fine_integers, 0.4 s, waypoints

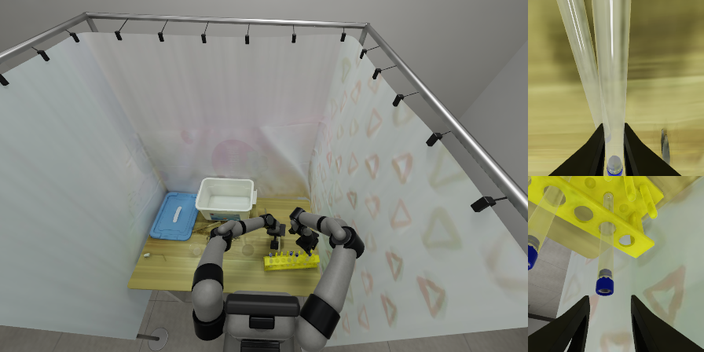R 317 -229 193, -30 -31 -90, 71 -71 1, 33. L 471 -69 49, 23 -7 -97, 10 99 -5, 14. Camera -88 6 1235, 64 1 -77, 5 -100 2
31691,-22900,19293,26855,11121,-6020,3284,47066,-6864,4863,1320,29031,-873,1416

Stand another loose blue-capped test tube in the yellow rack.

34358,-20496,19878,27381,11579,-6009,3356,47470,-7745,8314,5630,25394,-3783,820
